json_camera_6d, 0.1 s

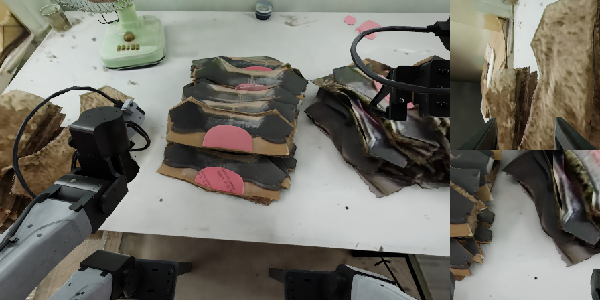R 288 -69 317, 4 0 100, 100 4 -4, 98. L -296 -53 458, -63 -48 61, 43 44 79, 42. Camera 552, -2 -47 -88
{"right": {"position": [0.288, -0.069, 0.317], "rotation": [0.037, -0.999, -0.001, 0.999, 0.037, -0.039], "gripper": 0.098}, "left": {"position": [-0.296, -0.053, 0.458], "rotation": [0.644, -0.761, 0.073, 0.428, 0.438, 0.790], "gripper": 0.042}}

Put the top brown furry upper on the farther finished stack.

{"right": {"position": [0.288, -0.069, 0.317], "rotation": [0.037, -0.999, -0.002, 0.999, 0.037, -0.039], "gripper": 0.098}, "left": {"position": [-0.306, -0.032, 0.487], "rotation": [0.695, -0.672, 0.254, 0.211, 0.528, 0.823], "gripper": 0.038}}
